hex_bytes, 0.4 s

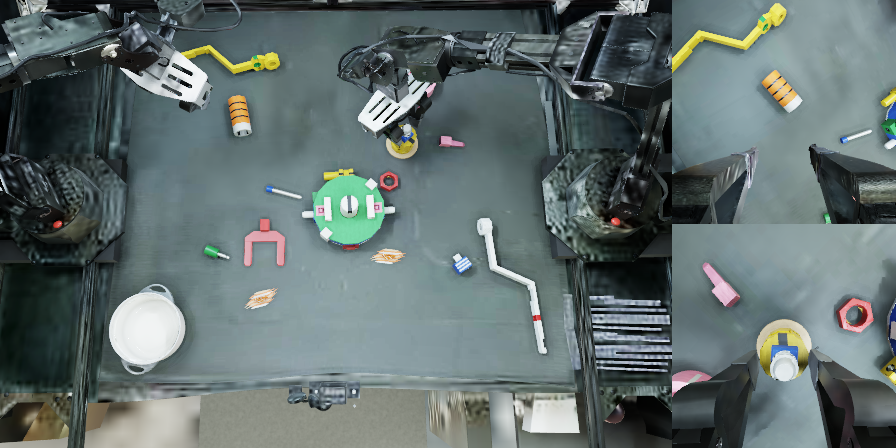R 125 934 399, 18 97 -18, -70 0 -71, 40. L -228 809 405, 24 96 15, 85 -14 -50, 40. Camera 990, 0 97 24, 100 0 0

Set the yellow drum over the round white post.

7F58037D47F1805813FFF800800800800800800648
